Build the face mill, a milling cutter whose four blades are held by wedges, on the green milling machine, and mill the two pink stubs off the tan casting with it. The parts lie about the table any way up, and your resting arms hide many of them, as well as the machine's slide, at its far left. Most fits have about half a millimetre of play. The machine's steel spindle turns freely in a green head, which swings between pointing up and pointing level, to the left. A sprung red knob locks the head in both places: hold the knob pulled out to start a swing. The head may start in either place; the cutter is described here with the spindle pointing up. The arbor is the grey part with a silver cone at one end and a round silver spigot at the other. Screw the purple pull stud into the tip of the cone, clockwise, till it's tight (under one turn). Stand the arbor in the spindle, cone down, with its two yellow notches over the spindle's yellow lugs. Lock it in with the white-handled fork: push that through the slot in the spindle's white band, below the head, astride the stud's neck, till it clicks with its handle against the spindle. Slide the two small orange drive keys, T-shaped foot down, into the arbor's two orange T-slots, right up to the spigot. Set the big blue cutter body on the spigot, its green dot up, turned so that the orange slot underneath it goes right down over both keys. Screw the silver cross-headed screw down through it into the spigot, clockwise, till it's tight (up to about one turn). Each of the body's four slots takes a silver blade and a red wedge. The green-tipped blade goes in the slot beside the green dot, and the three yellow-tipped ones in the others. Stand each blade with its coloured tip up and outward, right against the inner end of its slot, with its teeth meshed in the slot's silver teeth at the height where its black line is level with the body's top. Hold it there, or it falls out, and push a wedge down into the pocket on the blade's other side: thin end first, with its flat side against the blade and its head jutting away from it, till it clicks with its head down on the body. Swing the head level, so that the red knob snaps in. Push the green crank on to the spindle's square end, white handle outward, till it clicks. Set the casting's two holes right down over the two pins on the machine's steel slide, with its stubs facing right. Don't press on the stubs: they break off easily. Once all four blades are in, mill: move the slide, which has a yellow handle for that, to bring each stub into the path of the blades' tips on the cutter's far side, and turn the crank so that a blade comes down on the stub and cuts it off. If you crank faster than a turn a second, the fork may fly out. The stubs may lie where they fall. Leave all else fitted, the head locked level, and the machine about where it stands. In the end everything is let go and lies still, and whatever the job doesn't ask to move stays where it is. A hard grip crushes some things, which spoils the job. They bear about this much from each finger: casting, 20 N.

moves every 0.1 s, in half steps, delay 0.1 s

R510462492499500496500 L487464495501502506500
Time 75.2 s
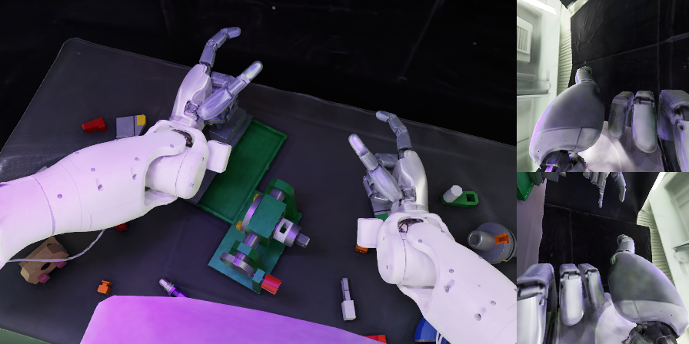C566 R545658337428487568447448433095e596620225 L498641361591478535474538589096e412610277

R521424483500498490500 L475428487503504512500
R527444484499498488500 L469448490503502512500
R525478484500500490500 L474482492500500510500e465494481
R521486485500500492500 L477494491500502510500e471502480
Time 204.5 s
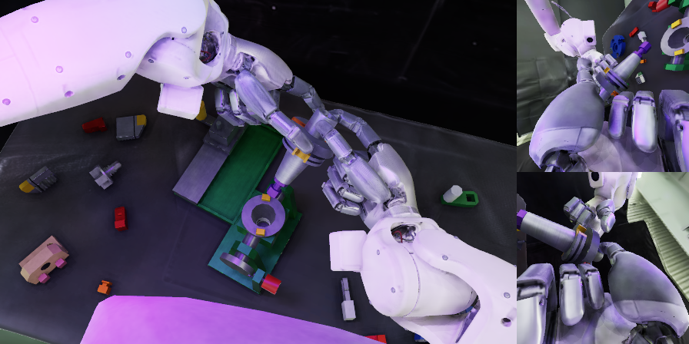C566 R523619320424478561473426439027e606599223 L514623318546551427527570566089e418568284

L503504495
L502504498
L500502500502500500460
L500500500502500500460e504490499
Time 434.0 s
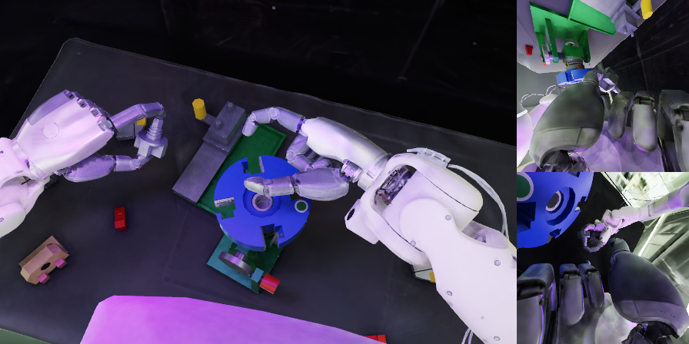C566 R501624310407536493504491400064e595621224 L461635325564566539533431565052e374584245

R502494500495508513500 L518480496501500487490
R502496500496506509500 L514482497502500489490
R502496500496506509500 L514482497502498489490
R502494500496506511500 L516480497501498487490
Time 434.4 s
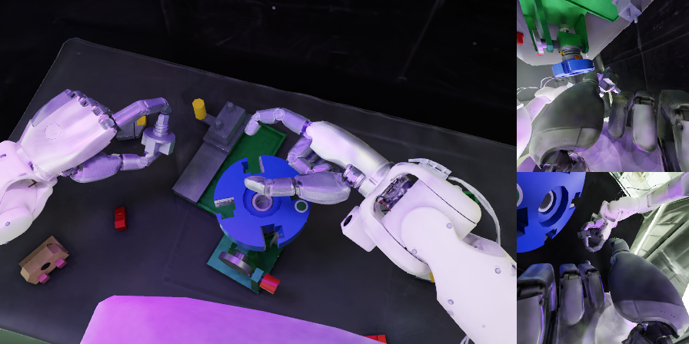C566 R501623309404528496500488401064e595623222 L464631324569560540526428564052e374585245

R502496500496506511500 L518480496501498487490
R502494498494506512500 L518480496501498487490
R502494498494506512500 L518480496501500487490
R502496500496506509500 L514484497500500490490
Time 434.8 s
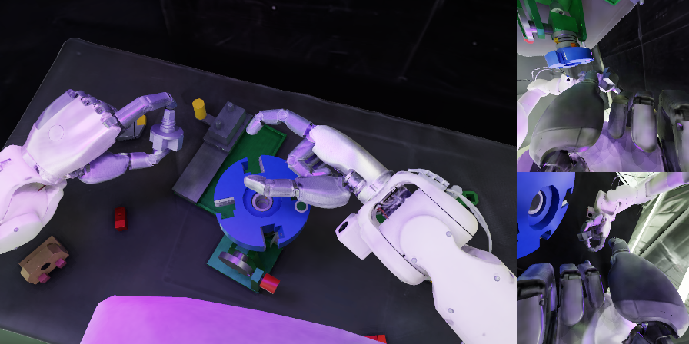C566 R502622309402520500497485401064e595625220 L468627323574553541519425563052e374585246

R502496500496506511500 L514482497500498490490
R504494499496508511500 L518480496501498487490
R502494500496508511500 L518480496501500487490
R502494502494506512500 L518480496501500487490
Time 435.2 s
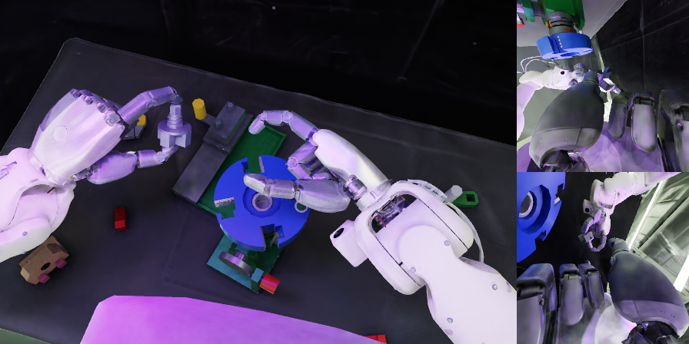C566 R502621309401513504493482402064e595627218 L471623322578546542512423563052e375586248

R502494500495506513500 L518478496501498485490
R502496500496506509500 L514484497502498489490
R502496498496506509500e503500495 L514484497502500489490
R502494500496506511500 L518480496501500487490
